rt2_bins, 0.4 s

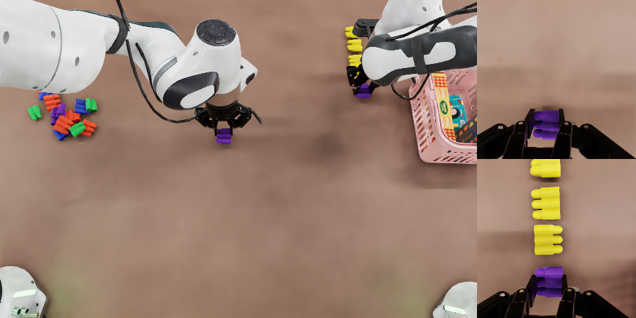R 572 -328 26, 0 1 -100, 2 -100 -1, 36. L 430 52 33, -3 -1 -100, 3 -100 1, 36. Camera -2 0 892, 38 1 -93, 3 -100 0

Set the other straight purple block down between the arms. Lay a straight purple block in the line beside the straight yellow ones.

0 128 128 128 128 128 128 255 128 128 128 128 128 128 254
